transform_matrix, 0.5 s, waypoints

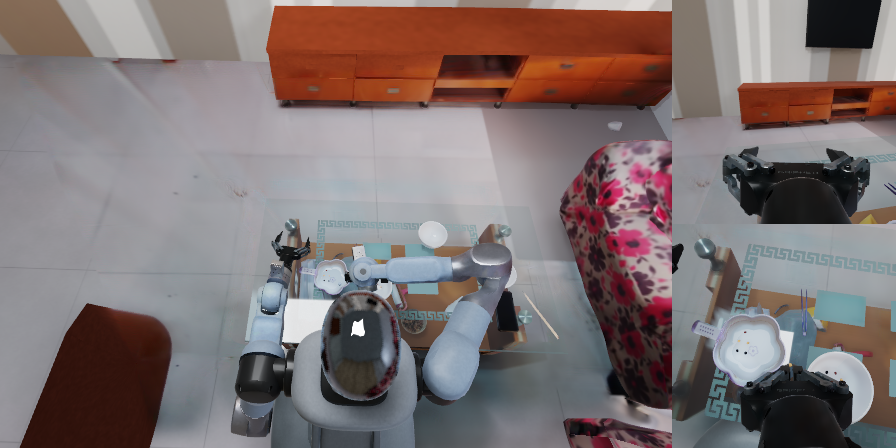R 387 -26 86, 29 6 -96, 18 -98 0, 6. L 537 205 147, 95 -16 -28, -16 -99 0, 103. Camera -97 42 1384, 48 1 -88, 3 -100 1
right matrix: 0.940 0.180 0.289 0.387 0.170 -0.984 0.057 -0.026 0.294 -0.004 -0.956 0.086; gripper: 0.006
left matrix: 0.273 -0.164 0.948 0.537 -0.050 -0.986 -0.157 0.205 0.961 -0.004 -0.278 0.147; gripper: 0.103

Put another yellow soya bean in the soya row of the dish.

right matrix: 0.941 0.172 0.291 0.411 0.164 -0.985 0.054 0.049 0.296 -0.003 -0.955 0.049; gripper: 0.001
